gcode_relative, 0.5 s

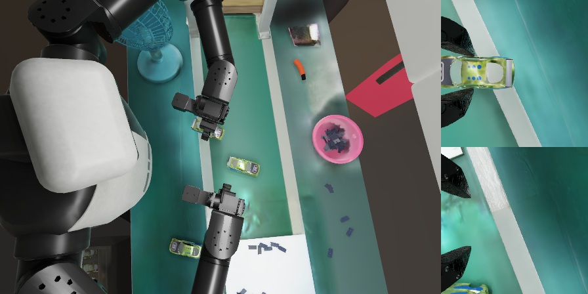R 288 -122 71, -5 1 -100, 30 95 0, 74. L 251 161 78, -10 5 -99, 39 92 0, 51. Camera 284 -103 948, 1 21 -98, 100 -5 0

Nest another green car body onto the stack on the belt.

T1 G91 G1 X-34.2 Y-46.7 Z-2.5 A-1.0 B-4.5 C0.7 S74.2
T2 G91 G1 X40.5 Y-39.9 Z3.1 A0.0 B0.2 C1.0 S9.0
